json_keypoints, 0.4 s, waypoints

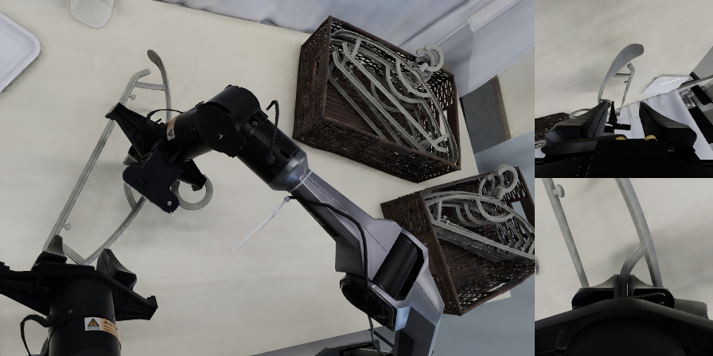R 361 114 93, 5 32 -95, -52 -80 -30, 11. L 216 187 164, 66 2 -75, 27 93 26, 54. Camera 162 206 684, 26 -45 -85, -8 -89 45
{"right": {"points": [354.7, 76.4, 206.2, 369.1, 126.7, 97.1, 353.2, 102.1, 88.0]}, "left": {"points": [136.5, 185.5, 254.4, 225.5, 221.6, 173.5, 205.5, 153.3, 154.7]}}

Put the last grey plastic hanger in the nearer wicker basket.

{"right": {"points": [414.6, -21.2, 258.1, 450.4, 14.7, 148.9, 433.2, 6.7, 142.5]}, "left": {"points": [73.7, 226.4, 306.3, 178.7, 229.5, 222.9, 125.8, 123.1, 238.4]}}
